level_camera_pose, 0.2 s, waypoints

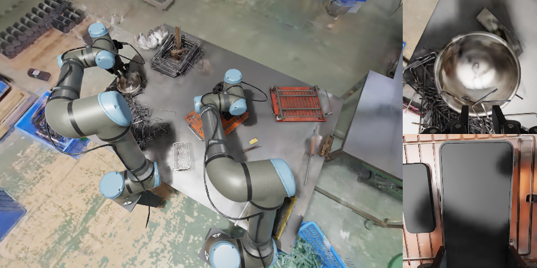R 146 1060 548, 2 100 -3, 78 0 63, 66. L -450 984 742, 0 100 0, 100 0 2, 29. Camera 1150, 0 93 37, 100 0 0
R537765387502600497578500563066 L388746436500600500600500502029

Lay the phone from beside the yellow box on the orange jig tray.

R536775389502600497576500564026
